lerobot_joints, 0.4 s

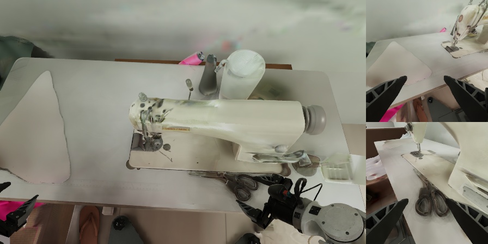R joints -133 -11 88 -121 44 3 12, 306 -177 33, 48 64 -60, 80 -60 0, 82. L joints 129 -75 -150 -121 -8 30 -71, 257 414 119, 76 -29 -58, -36 -93 0, 82. Camera 101 0 777, 50 2 -87, 4 -100 0
{"right_j1.pos": -132.9, "right_j2.pos": -11.5, "right_j3.pos": 88.5, "right_j4.pos": -121.4, "right_j5.pos": 44.2, "right_j6.pos": 3.4, "right_j7.pos": 12.2, "right_grip.pos": 100, "left_j1.pos": 129.3, "left_j2.pos": -74.8, "left_j3.pos": -150.4, "left_j4.pos": -121.0, "left_j5.pos": -7.9, "left_j6.pos": 29.6, "left_j7.pos": -71.0, "left_grip.pos": 100}

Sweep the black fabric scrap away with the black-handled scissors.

{"right_j1.pos": -129.9, "right_j2.pos": -11.9, "right_j3.pos": 86.2, "right_j4.pos": -120.3, "right_j5.pos": 43.9, "right_j6.pos": 3.4, "right_j7.pos": 13.4, "right_grip.pos": 71, "left_j1.pos": 129.3, "left_j2.pos": -74.8, "left_j3.pos": -150.4, "left_j4.pos": -121.0, "left_j5.pos": -7.9, "left_j6.pos": 29.6, "left_j7.pos": -71.0, "left_grip.pos": 100}
